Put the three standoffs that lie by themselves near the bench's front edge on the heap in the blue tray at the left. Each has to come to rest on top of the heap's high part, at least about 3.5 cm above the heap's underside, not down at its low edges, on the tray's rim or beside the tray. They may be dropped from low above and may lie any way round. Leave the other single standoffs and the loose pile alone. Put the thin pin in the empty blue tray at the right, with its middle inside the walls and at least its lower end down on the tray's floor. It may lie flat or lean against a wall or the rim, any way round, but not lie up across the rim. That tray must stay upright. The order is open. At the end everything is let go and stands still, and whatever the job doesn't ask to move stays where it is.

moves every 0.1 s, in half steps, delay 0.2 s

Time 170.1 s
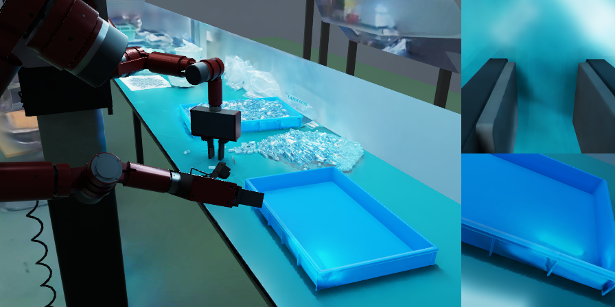C523 R510608449587537534546469417077e386575402 L489646582500600499592500462015e425573604

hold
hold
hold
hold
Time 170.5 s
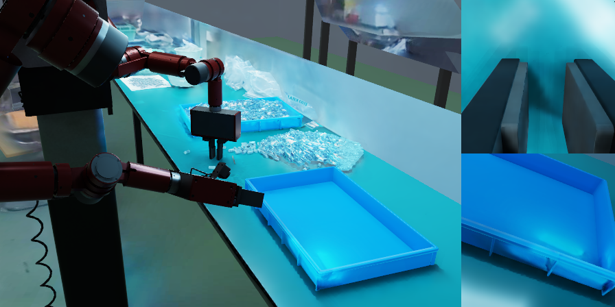C523 R510608449587537534546469417077e386575402 L489646583500600500592500462013e426573605

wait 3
L500488504
L501474507
L509458532500500500509
L515444554500500500509
L520458573501500498511e514488555
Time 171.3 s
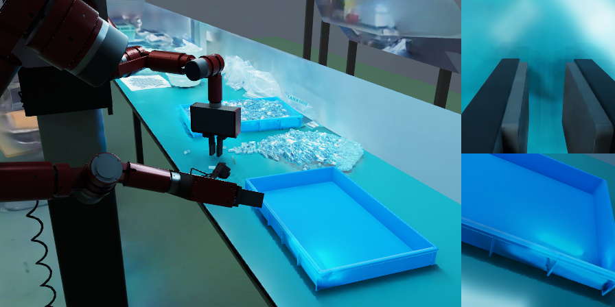C523 R510608449587537534546469417077e386575402 L490640586499600500592500462020e426572608

L521478586501500498509e513488564
L516488571503500499507
L510492541500500500505
L503498519
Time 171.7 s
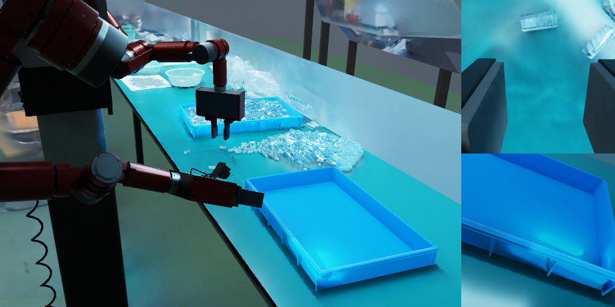C523 R510608449587537534546469417077e386575402 L493634599500600500592500461033e428570616

L501500507
hold
hold
hold
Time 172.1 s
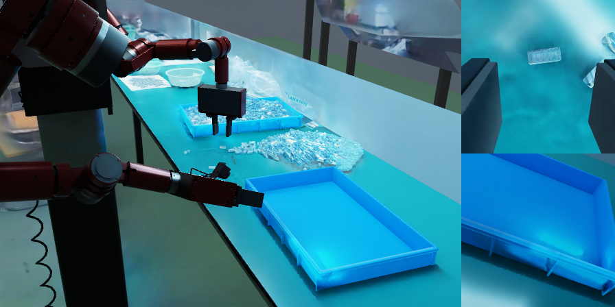C523 R510608449587537534546469417077e386575402 L494633603500600500592500461036e429570619

L501514503500490500494
L502528505500480500494
L500544504500482500500
L500556504500484500500
L499542504499492502500
L497522501
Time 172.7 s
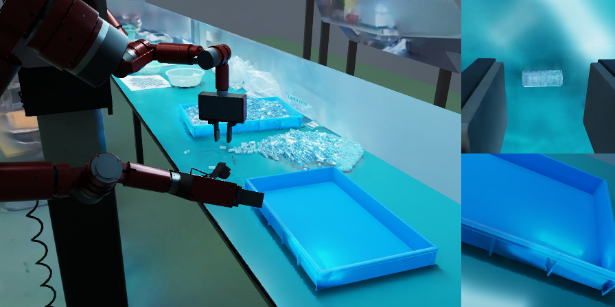C523 R510608449587537534546469417077e386575402 L495641604501600500596499473031e428570618

L500508500
hold
hold
hold
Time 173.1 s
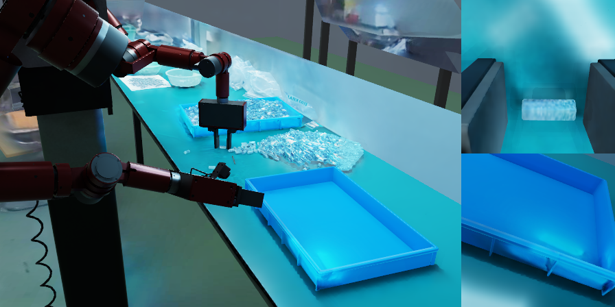C523 R510608449587537534546469417077e386575402 L494646605500600499597500475031e428570618

L501500498500500500481
L500500500500500500481
L500500500500500500493
L500500500500500500493
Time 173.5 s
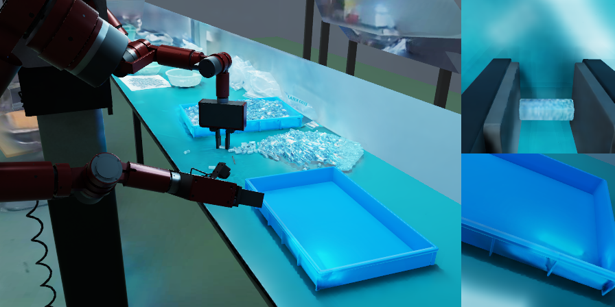C523 R510608449587537534546469417077e386575402 L495645605500600499597500475020e428570618

L500500500500500500493
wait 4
L499486502
L501474503
L508456529501510496490
L512438556503522493490
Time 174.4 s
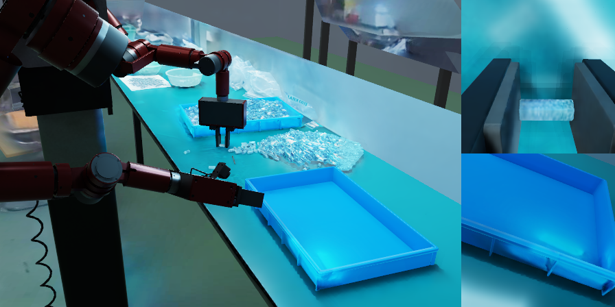C523 R510608449587537534546469417077e386575402 L494643605500600499597500475020e428570619

L518444589506532490504
L523454613509538489500
L523466626509540489490
L524476628511544489490
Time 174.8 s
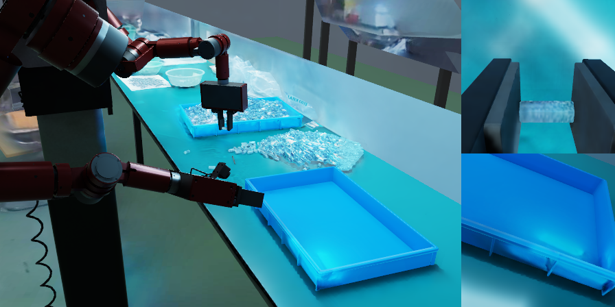C523 R510608449587537534546469417077e386575402 L498631622507600502587495452020e427570630

L523488630513546488504
L522494632515546489500
L520500631516544492490
L522500632516542492490
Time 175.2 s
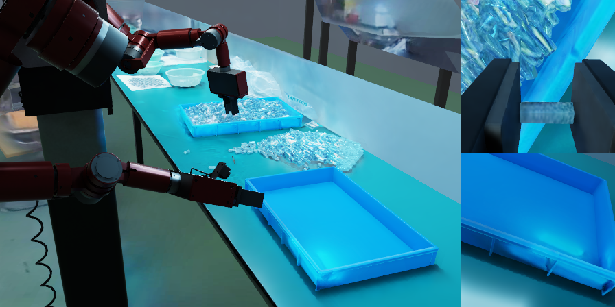C523 R510608449587537534546469417077e386575402 L504628649518598506563494422019e424566645

L518504615514536493504
L515508597514530493500
L509508564510520496490
L502508538507512499490
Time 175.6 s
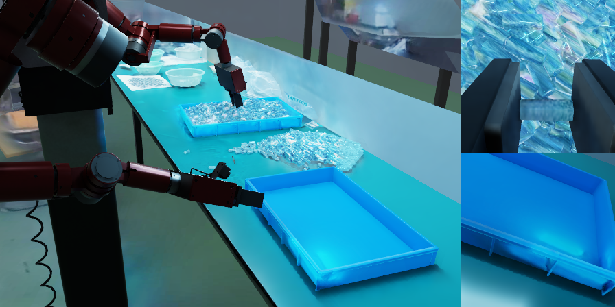C523 R510608449587537534546469417077e386575402 L508629670526596510539499408019e423561654

L502504516503506499518
L499500504500500500518
L500500500500500500506
hold
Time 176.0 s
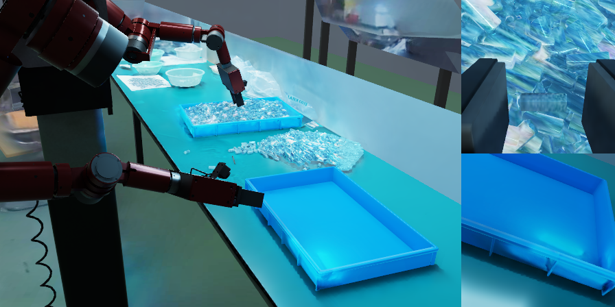C523 R510608449587537534546469417077e386575402 L509630677528595512532502405033e422559657

hold
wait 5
L495492491501508503500
L489486480502514505500
L474484453503520508500
